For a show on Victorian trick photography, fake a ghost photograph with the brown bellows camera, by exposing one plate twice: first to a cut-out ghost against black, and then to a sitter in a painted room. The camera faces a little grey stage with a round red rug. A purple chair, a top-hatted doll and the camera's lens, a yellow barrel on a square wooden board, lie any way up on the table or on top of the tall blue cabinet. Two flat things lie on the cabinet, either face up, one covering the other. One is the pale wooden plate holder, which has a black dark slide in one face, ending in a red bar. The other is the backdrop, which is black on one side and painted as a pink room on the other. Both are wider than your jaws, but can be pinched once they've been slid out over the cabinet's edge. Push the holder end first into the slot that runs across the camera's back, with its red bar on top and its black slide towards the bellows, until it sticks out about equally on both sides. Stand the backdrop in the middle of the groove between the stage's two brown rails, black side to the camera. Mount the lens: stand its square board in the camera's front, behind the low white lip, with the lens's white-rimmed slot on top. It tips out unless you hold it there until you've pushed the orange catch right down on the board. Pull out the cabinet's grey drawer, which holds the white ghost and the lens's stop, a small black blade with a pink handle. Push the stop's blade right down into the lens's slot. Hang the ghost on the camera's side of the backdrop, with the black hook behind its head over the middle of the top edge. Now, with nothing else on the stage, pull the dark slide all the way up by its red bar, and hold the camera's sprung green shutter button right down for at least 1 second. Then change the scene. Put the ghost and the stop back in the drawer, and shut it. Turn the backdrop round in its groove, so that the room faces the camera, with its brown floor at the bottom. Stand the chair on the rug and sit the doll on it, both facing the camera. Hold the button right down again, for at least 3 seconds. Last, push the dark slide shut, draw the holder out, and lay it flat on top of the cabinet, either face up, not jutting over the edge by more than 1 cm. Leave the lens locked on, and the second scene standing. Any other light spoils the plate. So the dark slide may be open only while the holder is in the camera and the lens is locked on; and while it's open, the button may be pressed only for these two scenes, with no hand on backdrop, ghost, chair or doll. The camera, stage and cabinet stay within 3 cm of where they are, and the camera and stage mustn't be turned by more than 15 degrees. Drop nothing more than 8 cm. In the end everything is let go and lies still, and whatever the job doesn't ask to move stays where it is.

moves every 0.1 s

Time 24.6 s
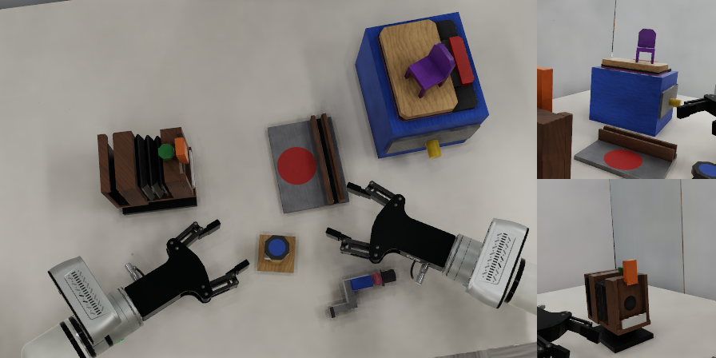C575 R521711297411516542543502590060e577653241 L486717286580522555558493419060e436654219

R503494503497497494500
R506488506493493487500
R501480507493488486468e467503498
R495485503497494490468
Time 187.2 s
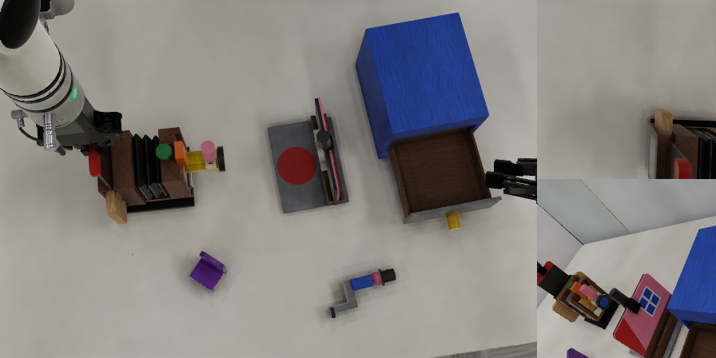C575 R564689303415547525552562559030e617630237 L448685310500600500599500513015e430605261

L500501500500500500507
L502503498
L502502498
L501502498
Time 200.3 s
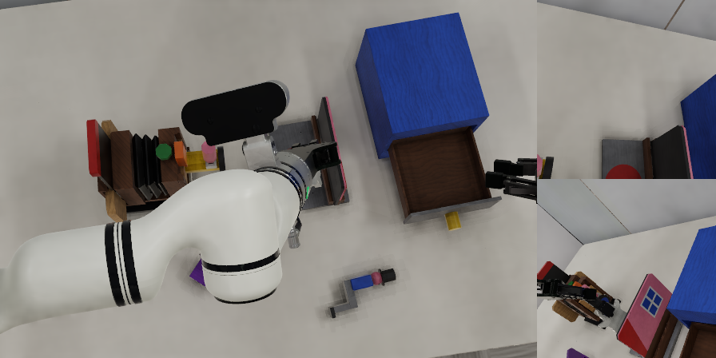C575 R564689303415547525552562559030e617630236 L510690310524585547594468509016e439616260

R486499497504496499500 L484500486496504484490
R471498493507492497500 L485500489497502487490
R463498490508490496500 L489499489497502488490
R479500493505495497500 L493500492498502492490
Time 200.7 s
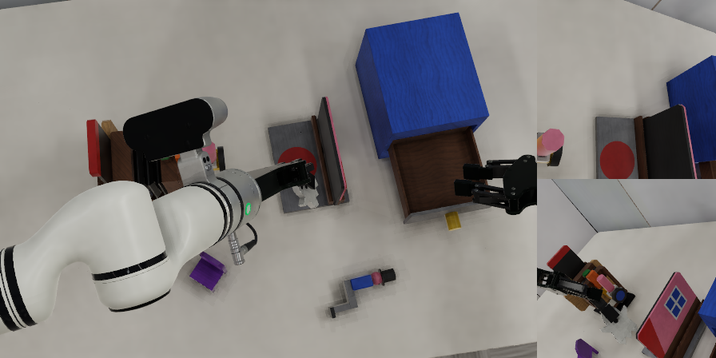C575 R554688300415548521548555569030e617631234 L505691305541581542588452506016e421618252

R479500494505495497500 L493499493498502492490
R472501492506492496500 L494498489497503489490
R463497490508490496500e492511498 L489499488496502488490
R478499495505494498500e493510498 L492500493498501492490
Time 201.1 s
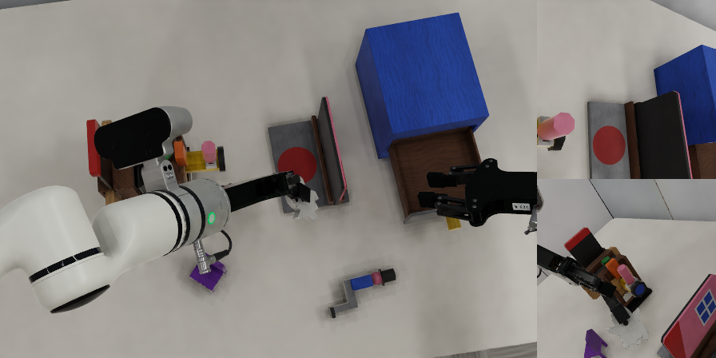C575 R543688297416551516543546578030e616633233 L503690301554576537581441504016e412618245

R477499495505494498510 L493500493498501492490
R471499493507492496510 L493499490498503490490
R462497490509490496506 L488500489496502488490
R478499495505495498500 L492499494497500492490
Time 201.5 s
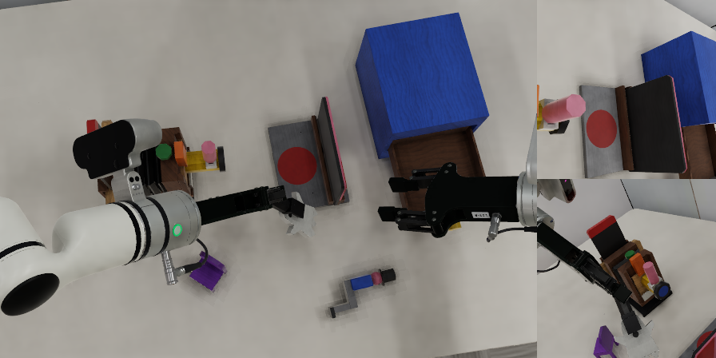C575 R532687294416554512536537586039e614635234 L500690297565569532573431501016e406617239

R478498495505494498500 L492499495496499492490e491507484
R471499494507492496500 L494498490498503489490e492520475
R465497492508491496500e488509509 L492501487494501487490
R478498496506494498500e490508505 L496500489494500491490
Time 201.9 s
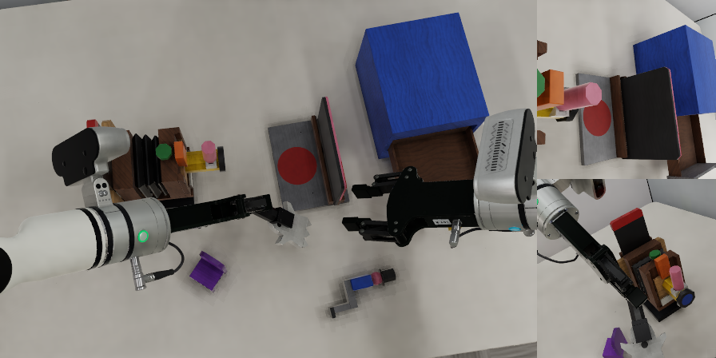C575 R521687292418556509529528592039e611637236 L497690293574561528564423500016e403622232

R481498496505495499500 L500499495497499496490
R482499496504495498500 L502499499
R481498495504495498500 L502499500
R486498497504496498500 L502499499
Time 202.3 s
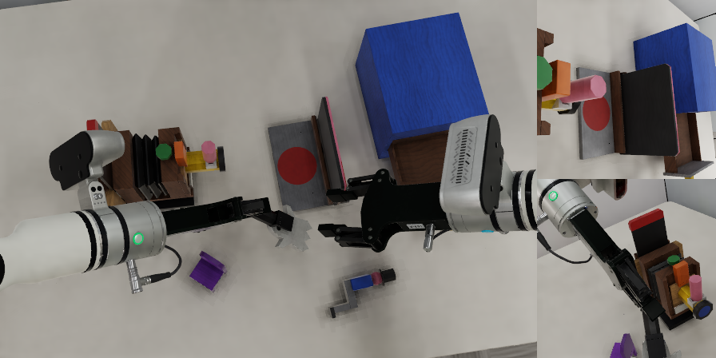C575 R515686290419558507524522595039e609638239 L497689293575560527562422501016e403623231

R489499497503497499500 L502499499
R491499499502498499500
R492500498502498499500
R492499498502498499500
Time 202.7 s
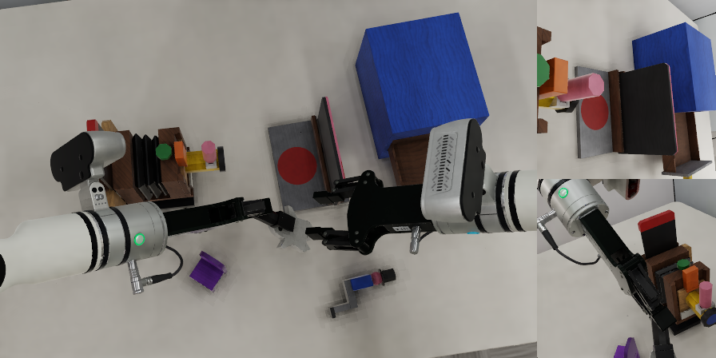C575 R511686289420559506521518596039e608639240 L497689293575560527562422502016e403623230

R493500498501498499500
R493499499502498500500
R494500499
R496500499
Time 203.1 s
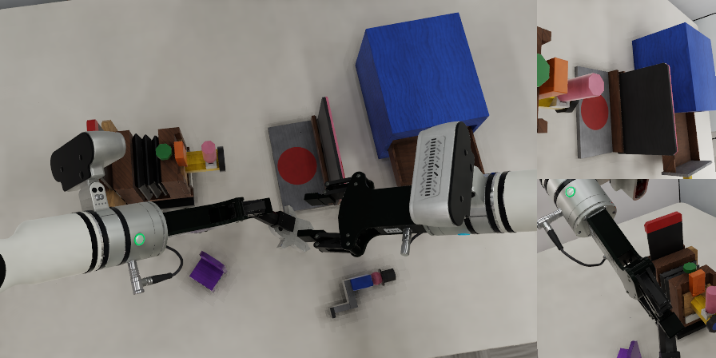C575 R509686289420559506519517597039e607639241 L497689293575560527562422502016e403623230

hold
hold
hold
R494505500
R489509500
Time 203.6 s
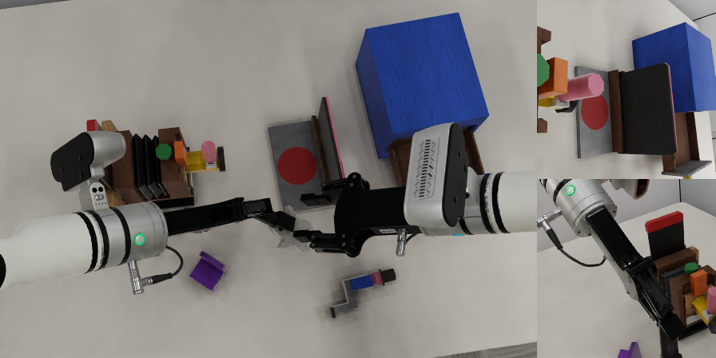C575 R507687289420559506519517597039e606639242 L497689293575560527562422502016e403623230

R488510500
R491507501
R492505501
R493504501
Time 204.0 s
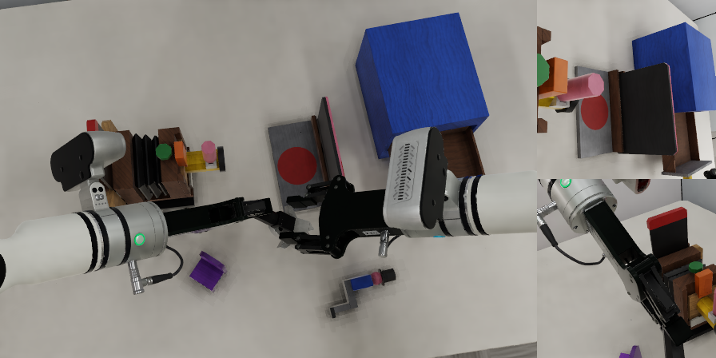C575 R504690289420559506519517597039e603641242 L497689293575560527562422502016e403623230

R494504500
R495504500
R495504500
R495504501
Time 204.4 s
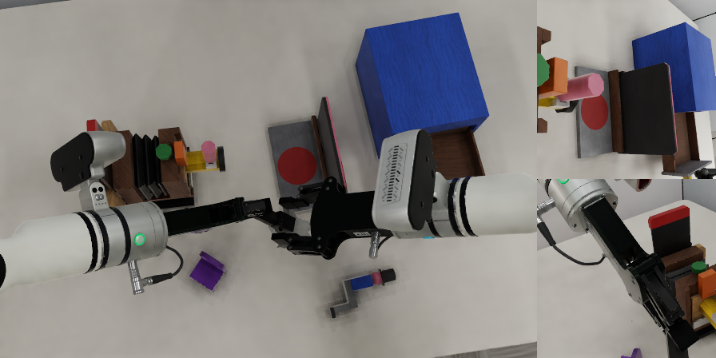C575 R502692289420559506519517597039e601642243 L497689293575560527562422502016e403623230

R496503501
R498502500500499500467
R499501500500499500467
R500500499500500500479
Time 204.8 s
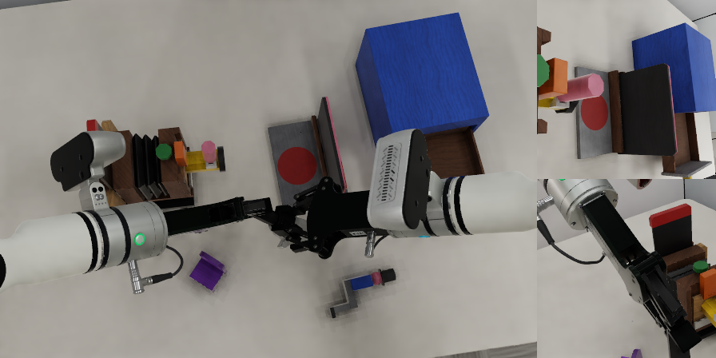C575 R501692289420559505519517597018e601642244 L497689293575560528562422502016e403623230

R500500500500500500489
R500500500500500500489
R500500500500500500489
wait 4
L500500500500501500514
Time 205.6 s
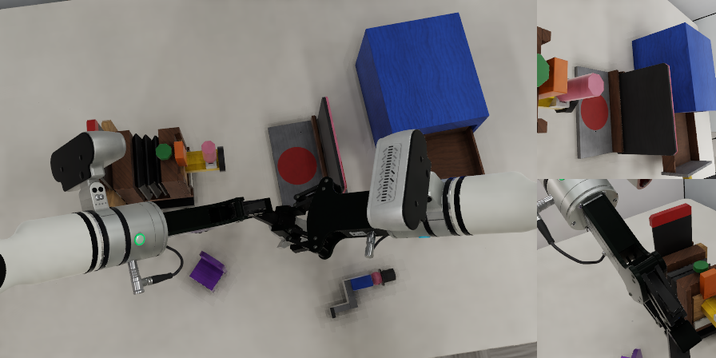C575 R501692289420559505519517597018e601642243 L497689293575560527562422501016e403623230

L500500500500501500515
L500500500500500500512
L500499502
hold
